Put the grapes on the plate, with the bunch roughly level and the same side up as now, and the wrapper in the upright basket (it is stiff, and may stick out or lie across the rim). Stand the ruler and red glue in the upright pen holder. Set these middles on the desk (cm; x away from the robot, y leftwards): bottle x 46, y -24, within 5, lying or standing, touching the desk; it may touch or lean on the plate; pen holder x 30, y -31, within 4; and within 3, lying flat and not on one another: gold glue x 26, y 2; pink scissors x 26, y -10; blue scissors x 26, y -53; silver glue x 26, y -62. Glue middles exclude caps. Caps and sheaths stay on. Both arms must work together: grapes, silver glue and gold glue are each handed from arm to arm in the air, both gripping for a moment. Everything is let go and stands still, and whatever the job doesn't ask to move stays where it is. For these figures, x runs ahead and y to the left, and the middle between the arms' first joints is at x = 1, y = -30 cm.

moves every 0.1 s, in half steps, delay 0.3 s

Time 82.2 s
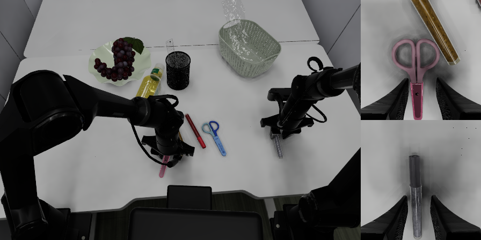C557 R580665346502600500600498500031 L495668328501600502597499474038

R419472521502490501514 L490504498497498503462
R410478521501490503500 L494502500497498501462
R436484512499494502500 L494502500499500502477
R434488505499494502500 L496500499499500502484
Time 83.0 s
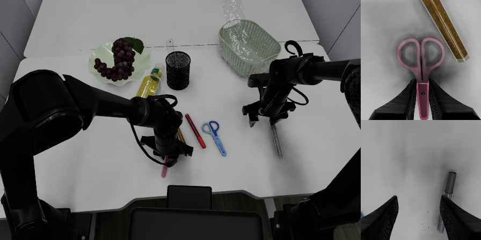C557 R564658353502600503600498509057 L494669329501600502597500475017

R433490496497494503500 L498476499
R425488489499494502500 L487466499
R418488486499494502500 L478458502500498500490
R430488486 L478464502
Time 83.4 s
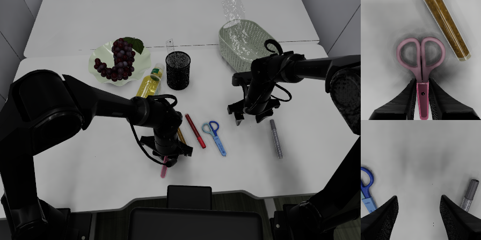C557 R554657354502600503599498514057 L493668328500600501597501475017

R425488482499494504500 L457474501497496501490
R419488477497494503500 L441480499497496503490
R429488477497496503500 L445484498
R423488471497494503500 L441486499497494501490
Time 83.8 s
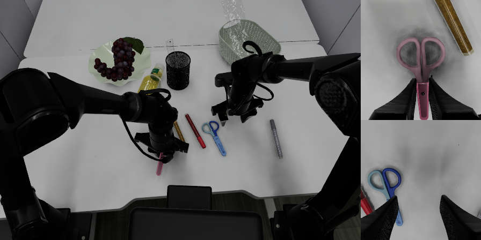C557 R543657354502600503598498519057 L490664328499600501597501476017

R419490467497492501500 L432488500497492501490
R430490471497494501500 L442490499497494501490
R426488463497494501500 L443490504498492499490
R422488457497494503500 L440490507501492498490
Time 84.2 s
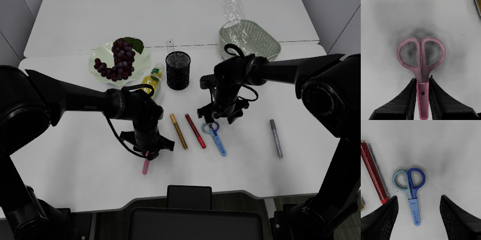C557 R532657352502600503597498523057 L479663328496600498598503479017

R431488461 L448492506501492498490
R427488455497494503500 L450492513501492496490
R425488450497492501500 L451492522504490495490
R438488455497494501500 L462492520504492495490
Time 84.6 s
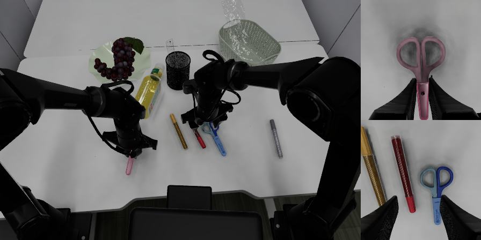C557 R521658348502600503596498527057 L467662328494600495599505484017

R450488457 L465492530507490494490
R460488463497498501500 L467492537507492494490
R470488471 L476492534507494494490
R479488477 L483490534507494494490
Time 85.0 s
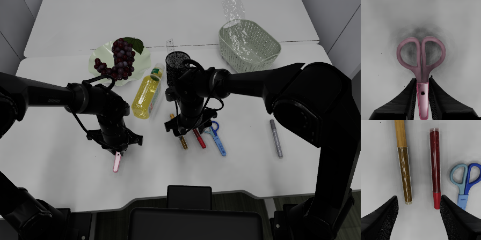C557 R510658343501600503595498531057 L458662330495600494599505490017

R486488480 L489490534508494495490
R491488484 L493490536508496495490
R493488485 L497488535509496493490
R493488485 L500488534508496495490
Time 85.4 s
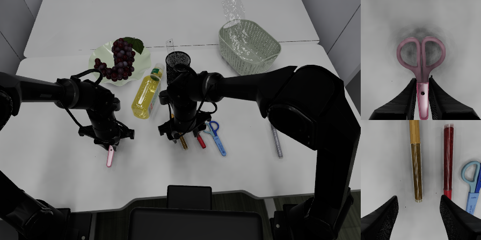C557 R507658341501600503595498532057 L453662334496600495600504495017

R493486485 L503488531508498495490
R494488489 L504490529508498495490
R494488493 L504490529508498495490
R496490499 L503490531508498497490
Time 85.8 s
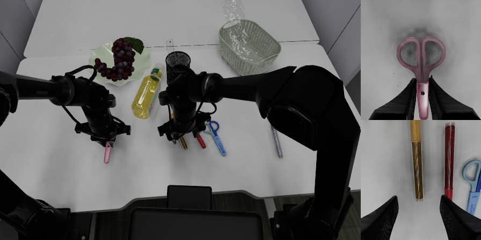C557 R507658340502600503595497532057 L451662337497600497600503497017

R498494499 L505490527506498496490
L507492522506498496490
L509494516
L510494514
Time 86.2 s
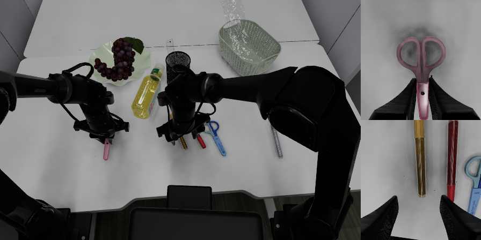C557 R506657339501600502595498531057 L450661339498600498600502499017

L510494514
L510494514
L508494512
L505496508
L503498503
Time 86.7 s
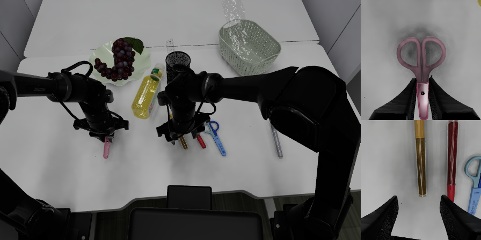C557 R506657339501600502595498531057 L450661340498600499600502499017

hold
hold
hold
R501506503500498500479 L500504500
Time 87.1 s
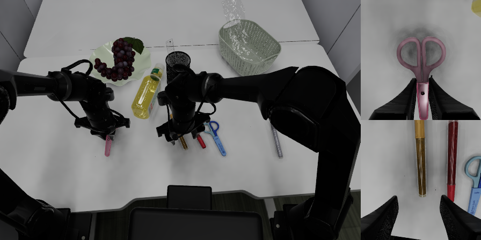C557 R506657339501600502595498531057 L451661342499600501600501500017

R500514504500496500479 L500508500
R503534508500494500488 L500522500
R505552510500494500500 L498534499
R505566508500494500500 L499538497
R507568509 L497540492
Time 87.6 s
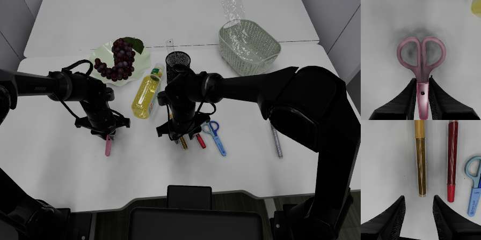C557 R506657339501600502595498532037 L451661342500600501600500500017

R508556507 L495530490
R508542507 L494522489
R507526505 L494514489
R507518505 L494508489
